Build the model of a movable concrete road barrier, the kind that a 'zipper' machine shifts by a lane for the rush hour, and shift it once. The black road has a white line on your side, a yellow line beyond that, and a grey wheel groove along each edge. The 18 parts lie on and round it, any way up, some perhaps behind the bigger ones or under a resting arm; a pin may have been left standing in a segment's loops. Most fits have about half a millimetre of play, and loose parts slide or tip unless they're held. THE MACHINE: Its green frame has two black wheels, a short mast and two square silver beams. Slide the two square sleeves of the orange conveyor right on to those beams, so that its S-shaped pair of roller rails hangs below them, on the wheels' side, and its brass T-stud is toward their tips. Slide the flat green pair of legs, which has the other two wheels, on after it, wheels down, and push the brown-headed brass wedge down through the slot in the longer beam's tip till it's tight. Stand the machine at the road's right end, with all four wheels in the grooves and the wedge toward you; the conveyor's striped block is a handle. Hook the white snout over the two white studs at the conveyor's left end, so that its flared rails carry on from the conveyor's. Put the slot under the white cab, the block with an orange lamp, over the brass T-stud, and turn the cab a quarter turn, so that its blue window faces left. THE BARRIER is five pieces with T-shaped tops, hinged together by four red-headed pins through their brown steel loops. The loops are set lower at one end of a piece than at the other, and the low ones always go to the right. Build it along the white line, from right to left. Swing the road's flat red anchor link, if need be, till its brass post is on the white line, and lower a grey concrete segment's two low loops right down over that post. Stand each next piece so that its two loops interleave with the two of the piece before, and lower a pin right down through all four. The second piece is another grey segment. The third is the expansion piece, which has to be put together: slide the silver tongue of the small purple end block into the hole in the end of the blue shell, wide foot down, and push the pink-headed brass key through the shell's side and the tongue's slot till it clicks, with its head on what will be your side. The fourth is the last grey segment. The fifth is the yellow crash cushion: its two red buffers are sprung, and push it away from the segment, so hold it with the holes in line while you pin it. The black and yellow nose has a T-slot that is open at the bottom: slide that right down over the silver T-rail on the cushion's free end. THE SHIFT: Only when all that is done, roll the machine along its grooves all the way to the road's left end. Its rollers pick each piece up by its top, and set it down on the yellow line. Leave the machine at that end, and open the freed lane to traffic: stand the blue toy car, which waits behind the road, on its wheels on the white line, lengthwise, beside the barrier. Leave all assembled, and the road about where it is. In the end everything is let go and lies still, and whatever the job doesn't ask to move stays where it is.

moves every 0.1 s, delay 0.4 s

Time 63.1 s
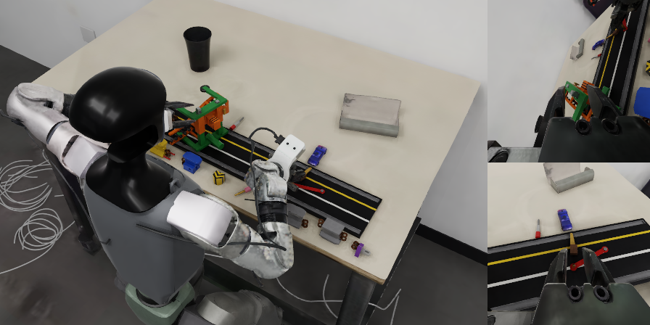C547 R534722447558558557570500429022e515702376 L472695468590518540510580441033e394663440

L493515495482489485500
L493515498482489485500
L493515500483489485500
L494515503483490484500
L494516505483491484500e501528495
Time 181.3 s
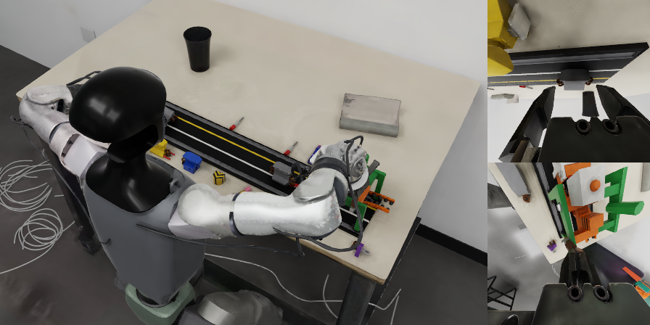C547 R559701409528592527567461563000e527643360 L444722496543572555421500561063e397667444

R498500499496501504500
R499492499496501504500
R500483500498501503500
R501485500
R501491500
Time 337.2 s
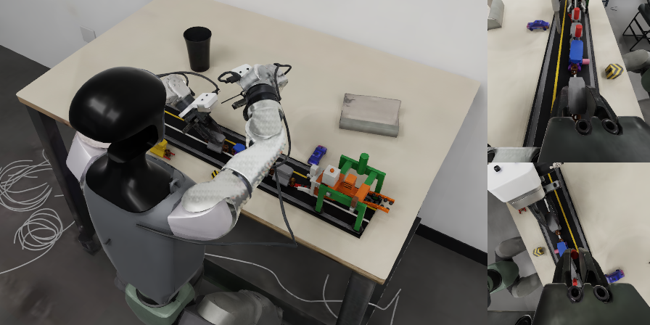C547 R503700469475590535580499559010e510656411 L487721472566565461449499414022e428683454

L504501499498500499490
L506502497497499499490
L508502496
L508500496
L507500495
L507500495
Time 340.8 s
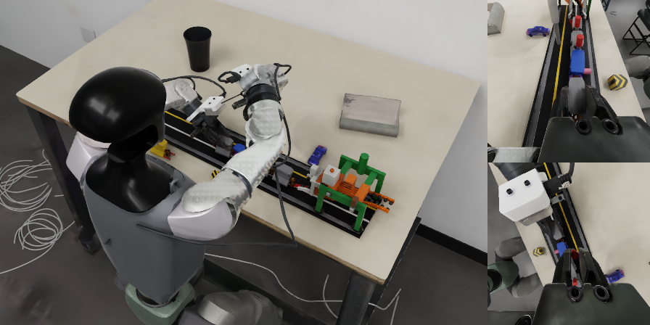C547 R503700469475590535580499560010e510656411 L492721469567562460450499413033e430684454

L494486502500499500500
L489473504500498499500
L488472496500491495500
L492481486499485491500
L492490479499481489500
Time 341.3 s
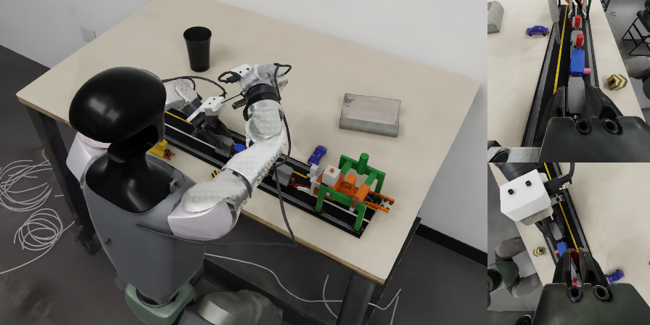C547 R503700469475590535580499560010e510656411 L491721469567563460451498413033e427683453

L496491477499481487500
R485503497 L496492479500480487500
R473506495 L496492482500481488500
R471506494 L499492487501487490500
R481510496 L498494488501486490500
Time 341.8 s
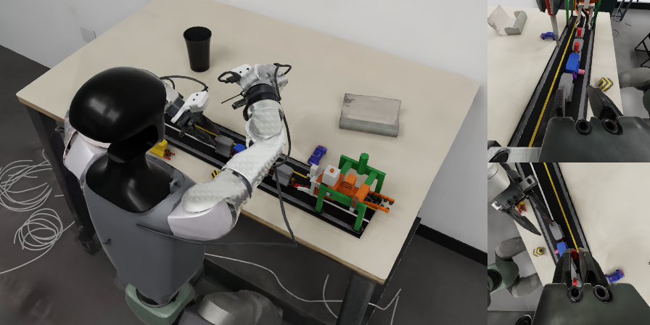C547 R503700469475590535580499560010e510657411 L485716466580556477472501404033e412682451

R485515497 L495499487501483490500
R490512498 L492502485500481490500
R494505498 L495499487501483489500
R497501499 L496499490501486491500
R497501499 L496500493502489493500
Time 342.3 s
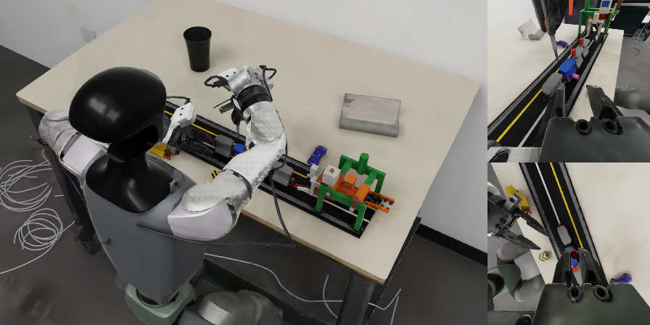C547 R496704468476591535580498559010e511658411 L482716459589545499498502400033e400683444

R498501499 L497502493502492495500
R498502499 L497504492501493496500
R498501499 L497505490501493496500
L496506489500493496500
L497505491501495497500
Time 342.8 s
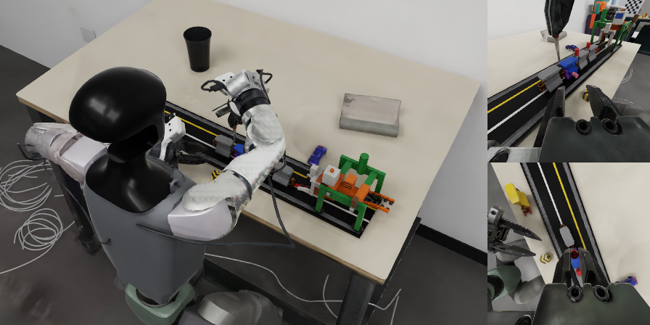C547 R494705467476591535580498560010e511660411 L479717456592534519521500402033e395686438

L498503493
L499502494
L499502493
L499503493
L499502495
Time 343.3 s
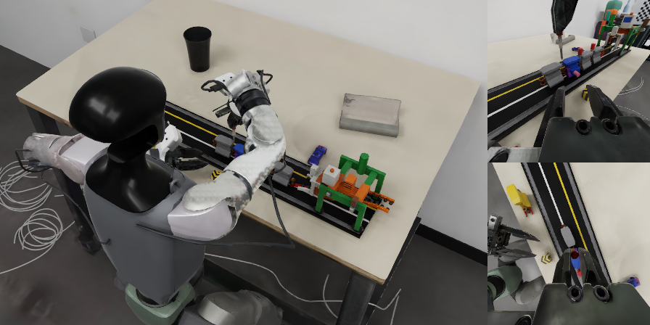C547 R494705467475590535580499559010e511660411 L479718455591529529531500405033e394689435

L499501497
hold
hold
hold
hold
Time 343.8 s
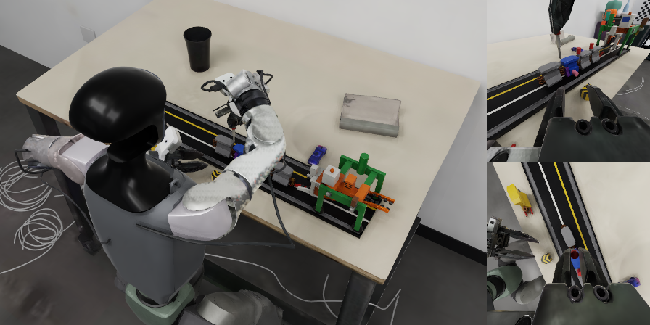C547 R494705467475590535580499559010e511660411 L478718454591529529530500405033e394690434

R500504500
R500508500500499500491
R500508500
R500507501
R501508501
R501508501
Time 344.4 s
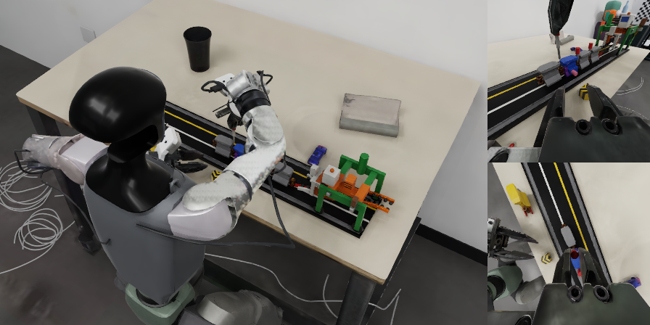C547 R494706467475591534581500559010e511661411 L478718453591529528530500405033e394690434

R501508501
R502505501
R503502501
R503501501
R503501501
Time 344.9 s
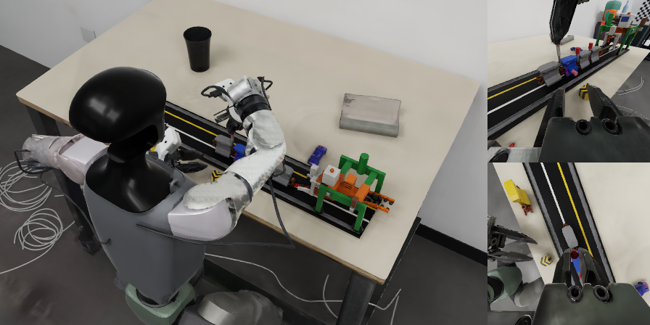C547 R493709467473590534580501560010e511663411 L478718453591529528530500405033e394690434

R503501501
R503501501
R502500501
hold
hold
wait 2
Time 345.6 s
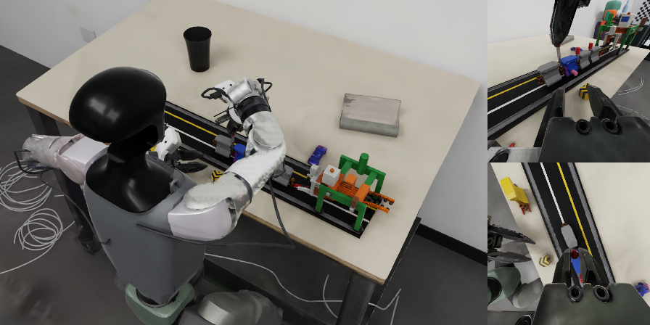C547 R494710467474590534580500560010e511663411 L478718453591529528530500405033e394689434

R500502500
R501504500501500500491
R500505500
R500505500
R501503501
R500503502
R500505501
R500506500
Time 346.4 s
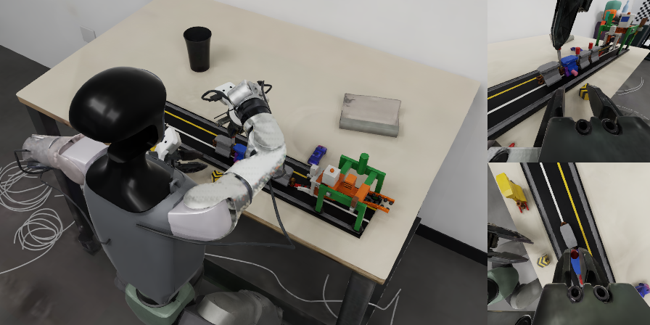C547 R494712467475590535580499560010e511664411 L478718453591529528530500405033e394689434

R500506500
R500505500
R500504500
R500502499
hold
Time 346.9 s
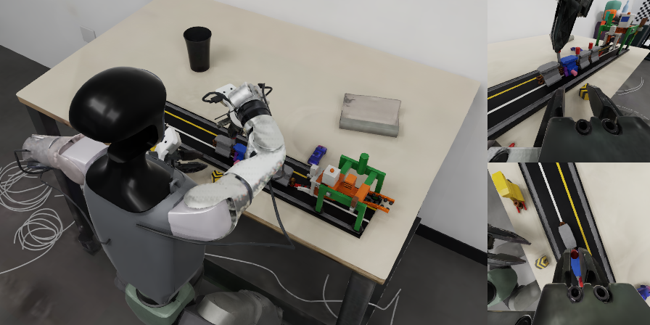C547 R494713467475590535580499560010e511665411 L478718453591529528530500405033e394689434

hold
R500504500
R500507500
R500506500
R500506500
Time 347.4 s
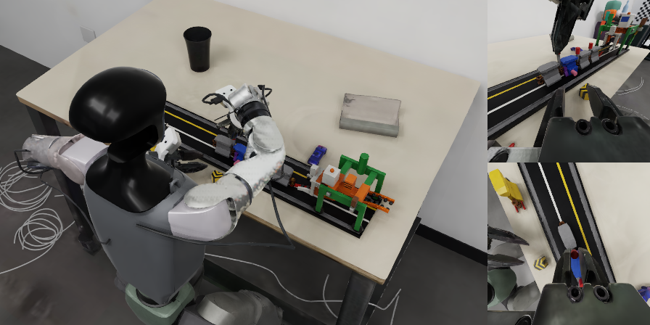C547 R494714468475590535580499560010e511666411 L478718453591529528530500405033e394689434

R499507500
R499506500
R499503500
hold
hold
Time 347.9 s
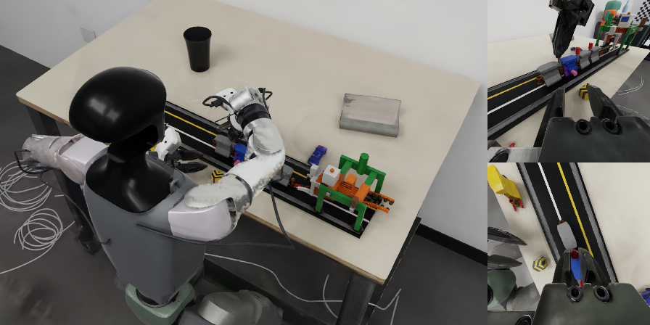C547 R494717467474590535580499560010e511667411 L478718453591529528530500405033e394689434

hold
L488498509499495500500
L476495518498489501500
L468490526498485500500
R499501499500499501514 L468487527498483499493
R499501500500499501512 L468487527498483498493
R500500500500500500509 L469488526498483498495
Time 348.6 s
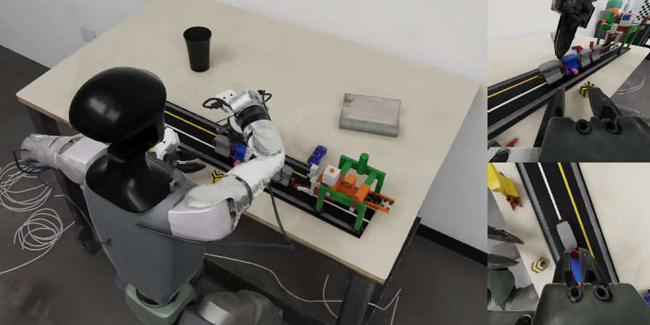C547 R494717467475590535580499560010e511668411 L474719455589532532534500406033e392687433

L468489527499483499500
L467491527499483499500
L467492527499483499500
R501489498 L465495528499483500500
R502479496501499500500 L463497528500482501500
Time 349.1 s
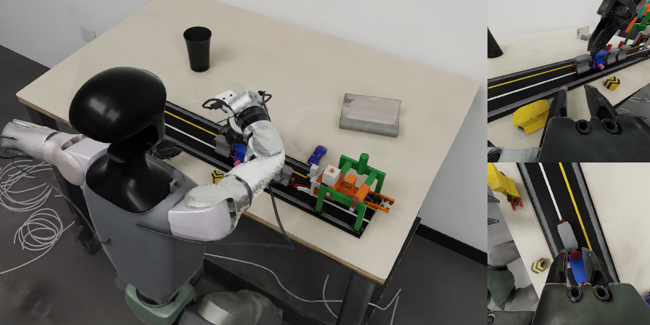C547 R494718467474590535580499560021e511668411 L459716465578534551556498417026e387676432

R502472495501498500500 L462499528500482501500
R497479495503494498505 L461501528500482501500
R495486496504491496505 L460504528500482501500
R494491496506488494500 L459505527499483502500
R495493497506488493500 L458508525499483502500
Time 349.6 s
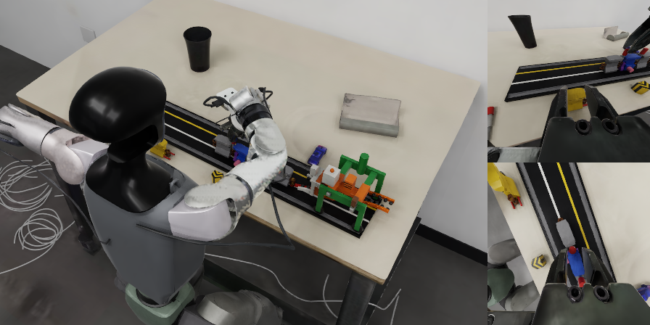C547 R495713466476590536579497561021e512666410 L444715474564537567573496432026e387667432

R496493497507487492500 L457511524499483503500e496505494
R497494498507488492500 L458513522499482503500
R498494498508487492500 L458516522499482504500
R496494498509487492500 L460516521499483504500
R497493499508487493500 L460519518498483504500
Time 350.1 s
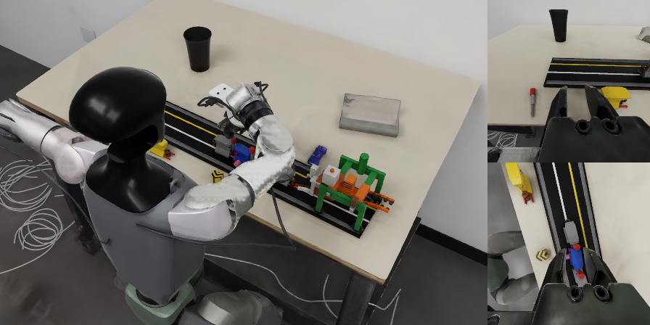C547 R493709464477590538568487572025e516663408 L428718484546540579587496452026e387666431

R497495500506492495500 L472512512498489504500
R498495499507490494500 L483507506499494503500
R497493498509486492500 L490503502499497503500
R496492496511482490500 L492502502
R494492496511481490500 L493502502
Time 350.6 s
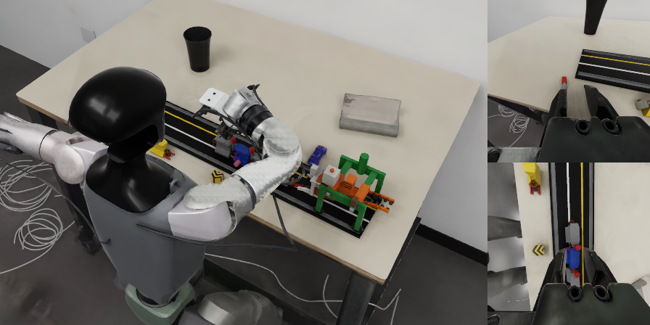C547 R492707463479588542552473581025e519662405 L415724491526543586596498472026e385671429

R493492496512481490500 L494502502
R494492497512481490500 L495501502
R493492497512480491500 L497500501
R493492497512480491500
R494491497512480491500
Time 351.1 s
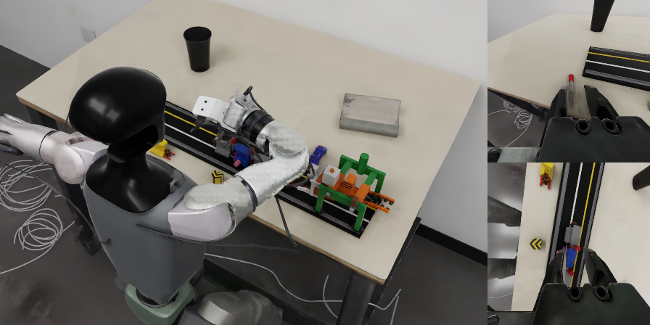C547 R490705461480585549527457586025e522660402 L413725491524544586596499474026e385672429

R494491497512480491500
R496493499508487494500
R495494498508487495500
R496493498509486495500
R497494498508487495500
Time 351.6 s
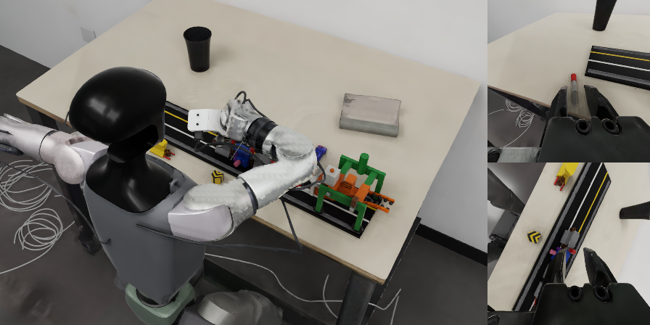C547 R488702459476580555496442581025e525658398 L412725491523545587597500474026e385672429

R497494498508487495500
R497494497508485495500
R498493497507487496500
R499496499504493498500e503505496
R500498501e502505498
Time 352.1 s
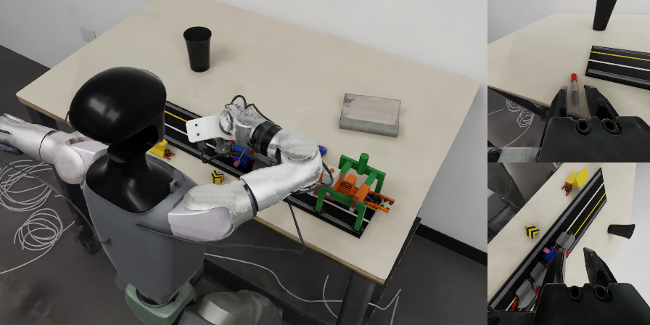C547 R486701457471576558476435572025e526657395 L412725491523545586597500474026e385672429

R500497503
R499496503
R500497502
R500497502
hold
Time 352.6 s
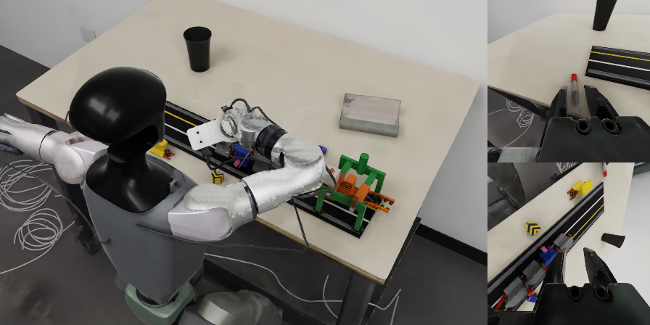C547 R486700456467574558465433566025e527657393 L412725491523545587597500474026e385672429

hold
hold
hold
L501505503
L501508505
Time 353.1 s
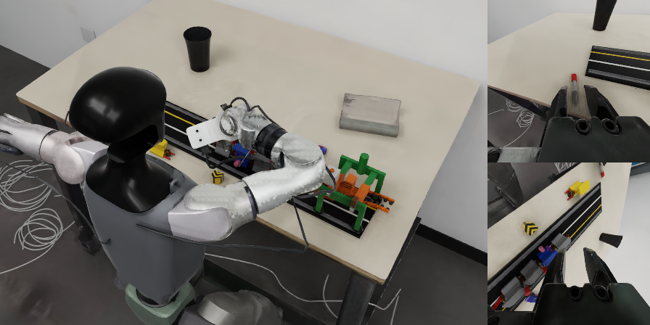C547 R486699457467573559466432565025e527657393 L412725491523545587597500474026e385672429

L500511505
L500511503
L502510503
L503510502
L503510502
L502508502
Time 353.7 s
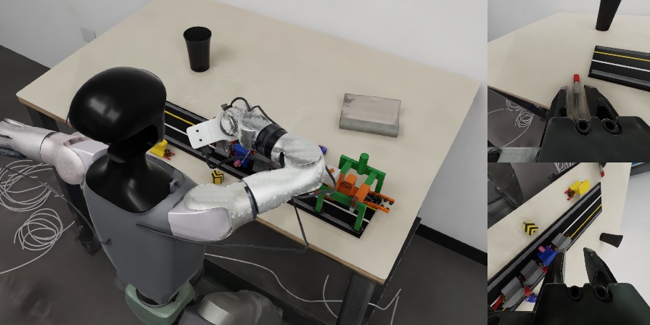C547 R486699457467573559466432565025e527657393 L412728493521544587597499476026e385675429

L502505501
L503503499
L504502499
L504502499
L502501499501501500475
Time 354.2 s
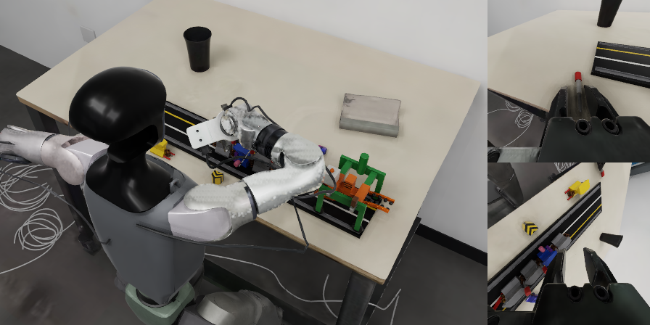C547 R486699457467573559466432565025e527657393 L412730495521544587597500476026e386679428

L501501500501500500475
L501500500500500500488
L500500500500500500495
L500500499500500500495
L499500500500500500495
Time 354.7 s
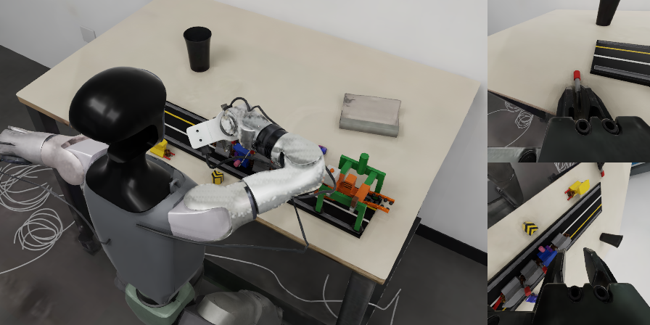C547 R486699457467573559466432565025e527657393 L412731495522544587597500475007e386679428

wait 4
L501488499502502500495
L503476498504504500495
L511472497509510499495
L518475497514514497495
L520481494516517499495
